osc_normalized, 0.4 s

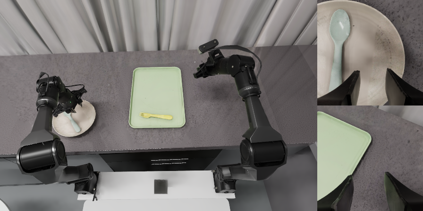R 376 -204 221, 65 29 -71, 48 -87 8, 36. L 273 346 82, 21 2 -98, 70 -70 14, 30. Camera -176 -26 798, 54 1 -84, 0 -100 -1

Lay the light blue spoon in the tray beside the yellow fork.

[0.000, 0.000, 0.000, 0.000, 0.000, 0.000, 0.27, -0.115, 0.170, -0.043, 0.083, 0.066, -0.113, 0.36]
